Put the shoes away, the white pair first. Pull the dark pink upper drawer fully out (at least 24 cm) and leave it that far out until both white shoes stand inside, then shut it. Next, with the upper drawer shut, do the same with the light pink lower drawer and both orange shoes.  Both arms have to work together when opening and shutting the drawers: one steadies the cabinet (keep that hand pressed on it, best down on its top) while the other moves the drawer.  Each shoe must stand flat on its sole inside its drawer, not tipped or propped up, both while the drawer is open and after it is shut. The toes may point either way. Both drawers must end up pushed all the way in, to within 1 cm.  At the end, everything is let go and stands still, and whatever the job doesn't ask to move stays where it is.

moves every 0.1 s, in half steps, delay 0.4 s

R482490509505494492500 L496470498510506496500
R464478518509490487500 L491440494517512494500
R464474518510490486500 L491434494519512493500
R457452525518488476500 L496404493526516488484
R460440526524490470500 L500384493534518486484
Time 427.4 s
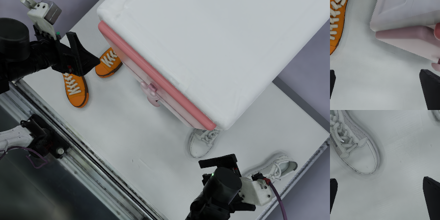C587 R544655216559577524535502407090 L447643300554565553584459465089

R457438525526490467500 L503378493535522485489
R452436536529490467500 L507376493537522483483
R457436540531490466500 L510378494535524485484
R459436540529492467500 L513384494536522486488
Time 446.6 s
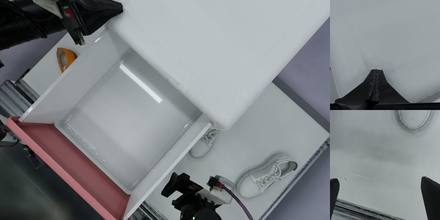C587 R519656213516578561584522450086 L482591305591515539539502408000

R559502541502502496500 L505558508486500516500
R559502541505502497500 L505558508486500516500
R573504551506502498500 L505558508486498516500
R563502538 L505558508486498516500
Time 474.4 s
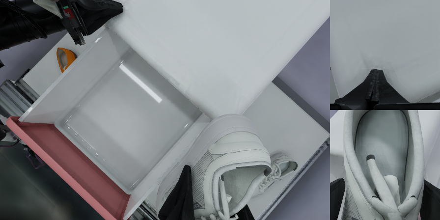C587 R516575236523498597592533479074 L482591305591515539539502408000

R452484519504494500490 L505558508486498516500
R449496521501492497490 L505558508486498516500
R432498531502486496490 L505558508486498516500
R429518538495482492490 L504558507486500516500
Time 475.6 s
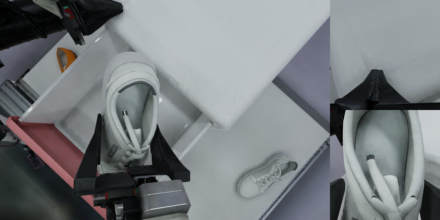C587 R487577256499500600595531501074 L482591305591515539539502408000

R479570523485472476490 L504558507486500516500
R484580527482470476490 L504558507486500516500
R496586527482470471490 L505558508486500516500
R500572522486474474490 L505558508486500516500
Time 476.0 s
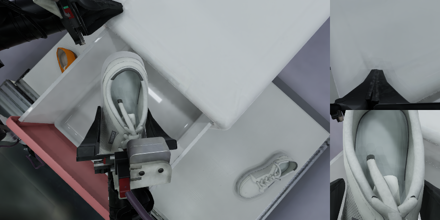C587 R483589260490511599596526507074 L482591305591515539539502408000

R500576519485470469490 L505558508486498516500
R499580517486468466490 L505558508486498516500
R498562511491472470490 L505558508486498516500
R502564511491472470490 L504558507486500516500
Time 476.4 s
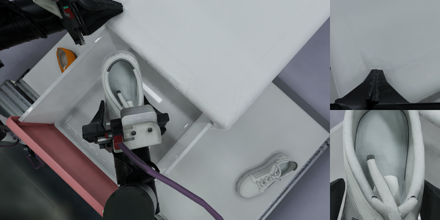C587 R481601265479521595597518517074 L482591305591515539539502408000

R503560508492470469490 L504558507486500516500
R505558508492470469490 L504558507486500516500
R503560505490476473490 L505558508486500516500
R499548498490480478490 L505558508486500516500
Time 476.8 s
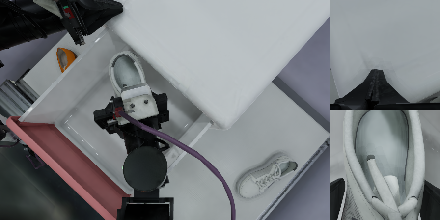C587 R482613270472531591596508527074 L482591305591515539539502408000

R494528490493484481490 L505558508486498516500
R491514487495486484490 L505558508486498516500
R492510488496488486490 L505558508486498516500
R491508489497490488490 L504558507486500516500
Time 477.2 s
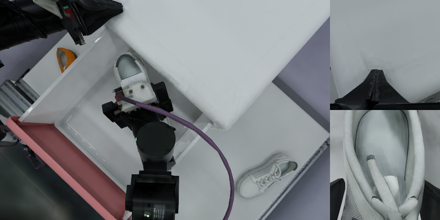C587 R484624273467540585593499537074 L482591305591515539539502408000

R490508488496490490490 L504558507486500516500
R490508488496490490490 L504558507486500516500
R491508489496490490490 L505558508486500516500
R489506490497490492490 L505558508486500516500
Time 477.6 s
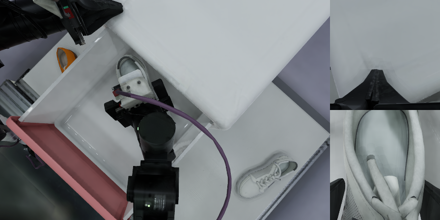C587 R484628273466546582591495540074 L482591305591515539539502408000

R488500489498492494490 L505558508486498516500
R490492488501492494490 L505558508486498516500
R489488486501494494490 L505558508486498516500
R490488488501494494490 L504558507486500516500
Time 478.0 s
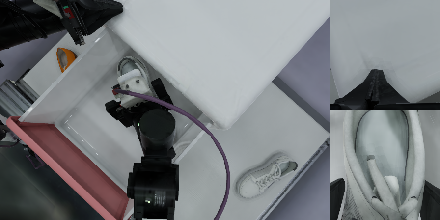C587 R485631273466548581590493542074 L482591305591515539539502408000

R489488486500494496490 L504558507486500516500
R492488488501494497490 L504558507486500516500
R492488491 L505558508486500516500
R492498495 L505558508486500516500
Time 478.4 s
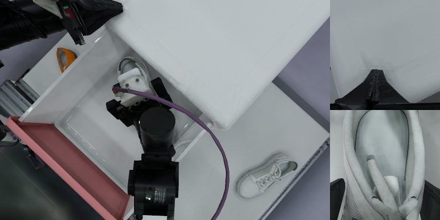C587 R485632273466549580590493543074 L482591305591515539539502408000

R492502495 L505558508486498516500
R493500497 L505558508486498516500
R496498500 L505558508486498516500
L504558507486500516500
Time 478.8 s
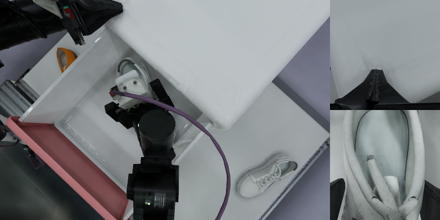C587 R485631272466549580589491544074 L482591305591515539539502408000

L504558507486500516500
L504558507486500516500
R501506502 L505558508486500516500
R501516502 L505558508486500516500
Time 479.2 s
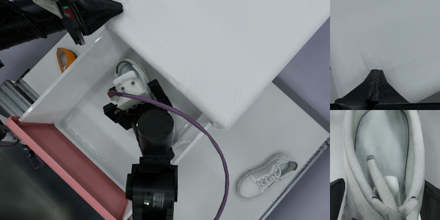C587 R484631272465550579589491545074 L482591305591515539539502408000

R501516502502502499514 L505558508486498516500
R502506499503502501511 L505558508486498516500
R504488495506502498510 L505558508486498516500
R505490492 L504558507486500516500
R504506491 L504558507486500516500
R504516491494502499500 L504558507486500516500
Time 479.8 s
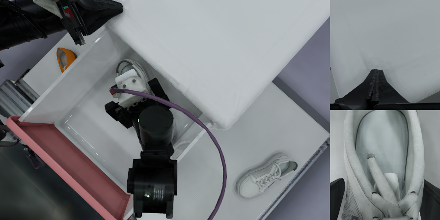C587 R483634273464551578588492546079 L482591305591515539539502408000

R504482491502502503500 L505558508486500516500
R504438491513502509500 L505558508486500516500
R502396470519506511500 L505558508486500516500
R503362448523510514500 L505558508486498516500
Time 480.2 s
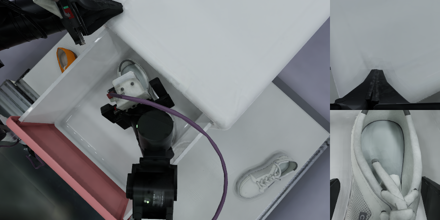C587 R483631273464547580588490546084 L482591305591515539539502408000

R510356423521516515500 L505558508486498516500
R523362407517522515500 L505558508486498516500
R552386407512530516500 L504558507486500516500
R578408414508538516500 L504558507486500516500
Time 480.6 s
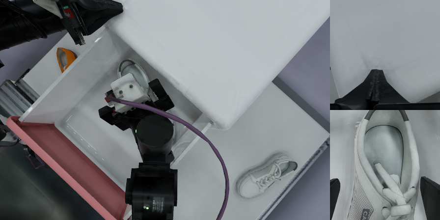C587 R483625272463543583589489545084 L482591305591515539539502408000

R598446435501540516500 L504558507486500516500
R604472448495540515500 L505558508486500516500
R598488456493536514500 L505558508486500516500
R570502472491526513500 L505558508486498516500
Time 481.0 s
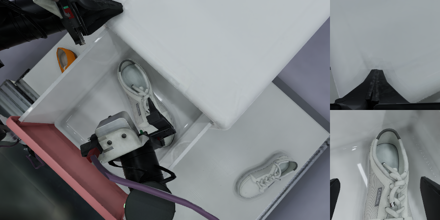C587 R484601259466527590592487538084 L482591305591515539539502408000

R569504467493526512500 L505558508486498516500
R575502461494526513500 L505558508486498516500
R590504455494530513500 L504558507486500516500
R571506466496524512500 L504558507486500516500
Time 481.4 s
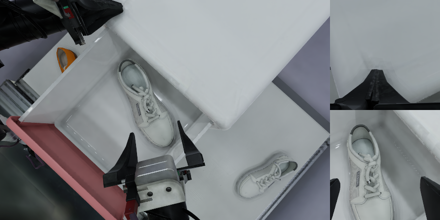C587 R498593250480523595597490523084 L482591305591515539539502408000

R568518473493522514500 L504558507486500516500
R570526476493522514500 L505558508486500516500
R590526473493526514500 L505558508486500516500
R571522481494520513500 L505558508486498516500
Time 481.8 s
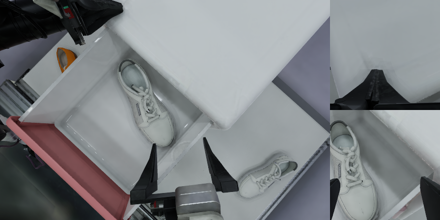C587 R509590244491521597599493511084 L482591305591515539539502408000

R565522482496518512500 L505558508486498516500
R565532482496518512500 L505558508486498516500
R583542478494524513500 L504558507486500516500
R567530486495520510500 L504558507486500516500
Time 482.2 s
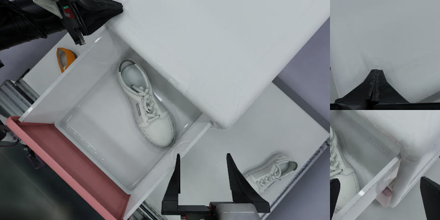C587 R520592238501523597600496500084 L482591305591515539539502408000

R563532491496518509500 L504558507486500516500
R564542492496518509500 L504558507486500516500
R580558487493522512500 L505558508486500516500
R566544491495520510500 L505558508486498516500
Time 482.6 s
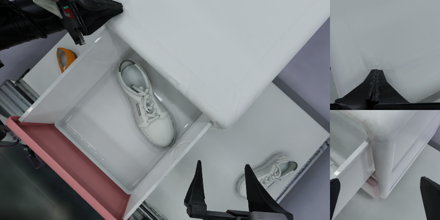C587 R530597234510526596599499490084 L482591305591515539539502408000

R562540493495518508500 L505558508486498516500
R564546492495518508500 L505558508486498516500
R579562485494524509500 L504558507486500516500
R565548490495520508500 L505558508486500516500
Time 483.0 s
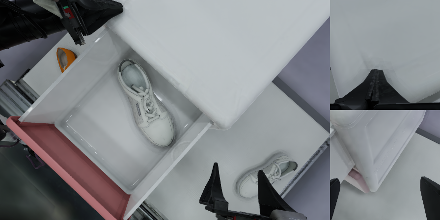C587 R538603231517530594598501482084 L482591305591515539539502408000

R562548489497520507505 L504558507486500516500
R565546490496520505505 L504558507486500516500
R579562483494524506500 L505558508486498516500
R567548486494522506500 L505558508486498516500
